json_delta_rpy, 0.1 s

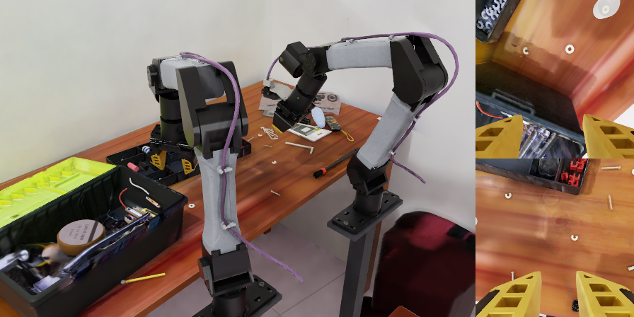R 277 -223 136, 43 13 -89, 19 -98 -5, 26. L 309 111 144, 10 -2 -99, -82 -57 -7, 49. Camera -482 670 733, 62 -60 -51, -69 -72 0

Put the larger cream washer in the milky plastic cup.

{"right": {"position": {"x": -0.8, "y": -9.0, "z": 3.7}, "rotation": {"roll": 0.2, "pitch": -1.3, "yaw": 0.6}, "grip": 0.29}, "left": {"position": {"x": 1.7, "y": -9.4, "z": -16.4}, "rotation": {"roll": 0.9, "pitch": 0.9, "yaw": -3.1}, "grip": 0.36}}
